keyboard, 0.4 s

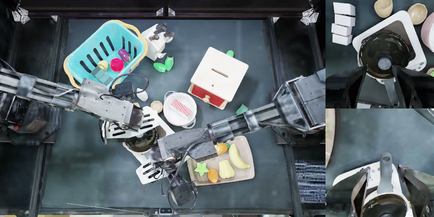R -2 705 5, -7 98 -20, -87 -16 -47, 41. L -79 684 114, -1 100 1, 97 1 25, 44. Camera 799, 1 96 27, 100 -1 0

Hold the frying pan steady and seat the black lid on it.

R> d42 r25 w12 L> a36 r28 w10
